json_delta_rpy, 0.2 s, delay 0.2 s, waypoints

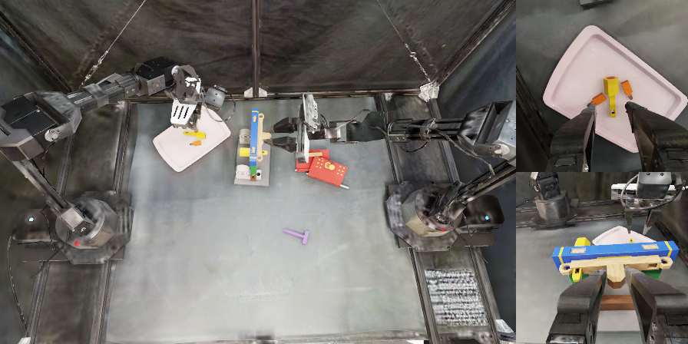R 196 -24 163, 11 96 -27, 99 -12 -2, 19. L 291 185 81, -9 -13 -99, -97 23 6, 33. Camera -171 24 869, 35 -2 -94, -4 -100 1

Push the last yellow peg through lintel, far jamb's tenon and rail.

{"right": {"position": {"x": -0.4, "y": -0.1, "z": -0.3}, "rotation": {"roll": 0.0, "pitch": -0.2, "yaw": 0.6}, "grip": 0.00}, "left": {"position": {"x": -5.8, "y": -9.0, "z": -41.0}, "rotation": {"roll": -3.5, "pitch": -0.3, "yaw": 1.0}, "grip": 0.52}}
